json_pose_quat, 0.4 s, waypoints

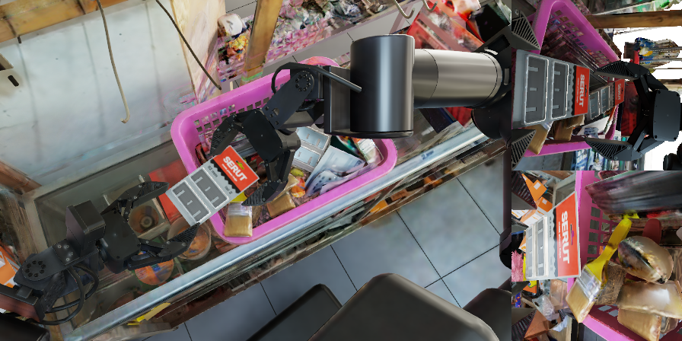R 390 -36 218, 6 68 -73, -100 5 -3, 103. L 404 43 199, 7 -90 -43, -100 -7 0, 90. Camera 179 48 840, 30 -21 -93, -58 -82 0
{"right": {"position": [0.390, -0.036, 0.218], "rotation": [0.276, -0.643, 0.671, 0.245], "gripper": 0.103}, "left": {"position": [0.404, 0.043, 0.199], "rotation": [0.363, 0.620, -0.576, 0.390], "gripper": 0.090}}

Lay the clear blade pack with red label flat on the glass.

{"left": {"position": [0.436, 0.119, 0.163], "rotation": [0.327, 0.713, -0.402, 0.472], "gripper": 0.072}}
